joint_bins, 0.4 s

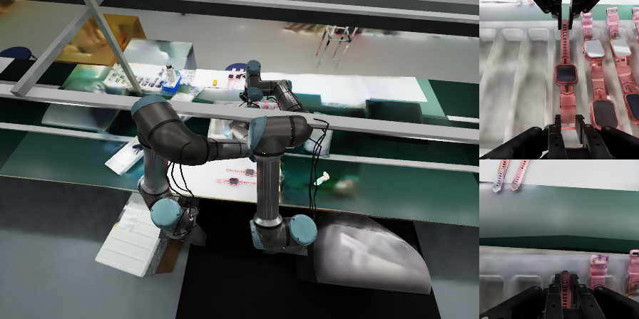R joints 100 -45 66 -120 -91 -174, 769 -8 84, 15 1 -99, 8 -100 0, 17. L joints 42 -68 112 -148 -72 -230, 567 -23 80, 40 3 -92, 8 -100 0, 24. Camera -159 -21 1058, 47 3 -88, 10 -99 2

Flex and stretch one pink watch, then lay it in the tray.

128 128 128 128 128 128 0 128 128 128 128 128 128 0
